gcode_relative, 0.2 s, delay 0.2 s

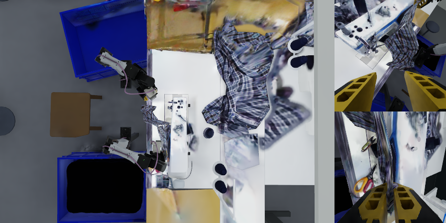R 286 -293 274, 48 22 -85, 87 0 49, 7. L 200 66 322, 32 -60 -73, -78 -61 16, 54. Camera 301 -64 2017, 0 2 -100, 100 0 0

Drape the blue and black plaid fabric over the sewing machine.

T1 G91 G1 X0.0 Y0.0 Z0.0 A0.0 B0.0 C0.0 S0.0
T2 G91 G1 X-20.6 Y-14.9 Z-7.5 A5.2 B-3.3 C-4.9 S55.0
